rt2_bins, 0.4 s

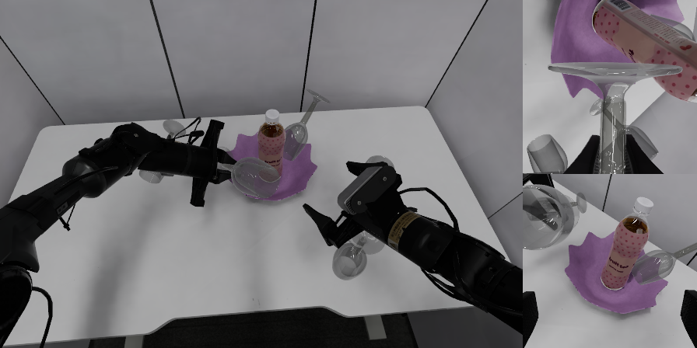R 299 -130 256, 78 47 -41, 59 -77 23, 99. L 404 36 187, 26 -71 -66, 72 -31 62, 13. Camera 28 8 702, 57 -4 -82, -7 -100 0

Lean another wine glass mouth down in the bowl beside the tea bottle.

0 152 58 100 119 180 57 0 175 148 134 199 58 119 255
